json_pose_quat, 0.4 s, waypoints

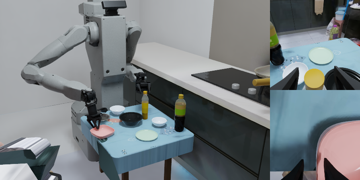R 412 -266 24, 24 9 -97, 93 28 26, 30. L 410 94 198, 92 -33 -18, -34 -94 0, 54. Camera 1974 -814 875, -83 44 -34, 47 88 0
{"right": {"position": [0.412, -0.266, 0.024], "rotation": [0.073, 0.592, 0.795, 0.108], "gripper": 0.030}, "left": {"position": [0.410, 0.094, 0.198], "rotation": [0.111, 0.757, -0.132, 0.630], "gripper": 0.054}}

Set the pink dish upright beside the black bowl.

{"right": {"position": [0.416, -0.266, 0.026], "rotation": [0.078, 0.591, 0.795, 0.111]}, "left": {"position": [0.412, 0.094, 0.197], "rotation": [0.112, 0.753, -0.131, 0.635]}}
